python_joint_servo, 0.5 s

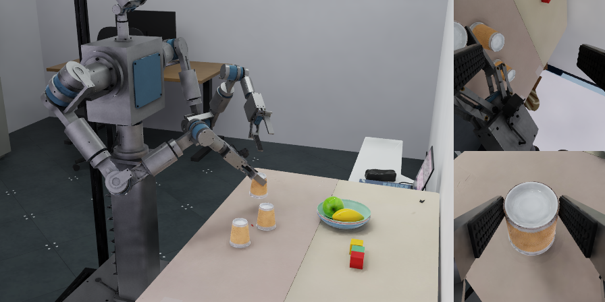R joints 134 -84 -126 -87 40 72 5, 511 40 123, 47 57 -68, 66 -74 -17, 55. L joints -106 -98 119 -124 -22 87 -90, 529 51 261, 47 -70 -53, 49 -29 82, 87. Camera 1023 -1745 906, -32 88 -34, 94 34 0
right.servo_j([2.347, -1.472, -2.200, -1.523, 0.692, 1.259, 0.079])
right.gripper.move(0.055)
left.servo_j([-1.856, -1.713, 2.082, -2.172, -0.387, 1.525, -1.568])
left.gripper.move(0.087)

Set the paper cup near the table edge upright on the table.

right.servo_j([2.050, -1.362, -1.867, -1.592, 0.893, 1.112, 0.381])
right.gripper.move(0.053)
left.servo_j([-1.720, -1.723, 2.212, -2.172, -0.234, 1.306, -1.660])
left.gripper.move(0.086)
